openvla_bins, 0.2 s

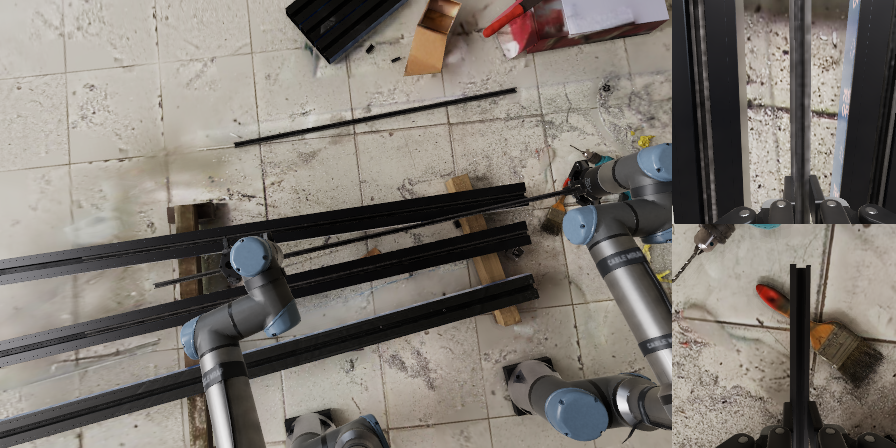R 634 -90 1063, -1 10 99, 22 97 -9, 14. L -161 91 1037, 0 10 100, -22 -97 10, 14. Camera 1198, 0 -9 -100

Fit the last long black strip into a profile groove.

123 136 127 128 128 128 0 123 137 127 128 128 128 0
